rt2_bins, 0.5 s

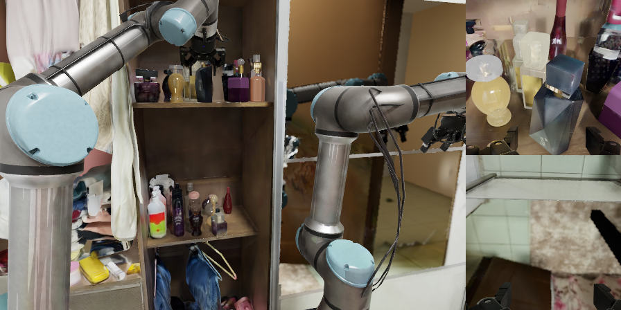R 265 -899 417, 48 0 -88, -2 100 -1, 88. L 424 -69 694, 77 -7 -64, -9 -100 0, 75. Camera -554 53 634, 95 -22 -22, -23 -97 0

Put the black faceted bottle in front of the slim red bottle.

0 128 128 128 128 128 128 0 129 128 128 128 128 128 37
